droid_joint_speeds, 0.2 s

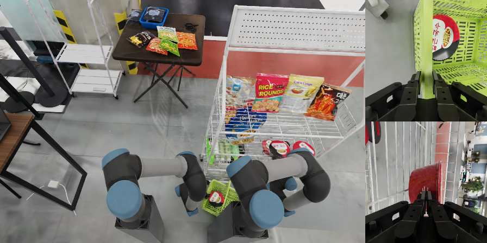R joints -248 23 67 -213 -30 217, 527 -620 450, 91 7 -42, 42 4 91, 2. L joints -244 40 53 -198 -106 -43, 256 -134 188, -15 -35 -93, -36 -85 38, 17. Camera -165 48 1849, 56 2 -83, 6 -100 2

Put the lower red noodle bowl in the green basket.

[0.00, 0.00, 0.00, 0.00, 0.01, 0.01, 0.98, 0.00, 0.00, 0.00, 0.00, 0.00, 0.00, 1.00]
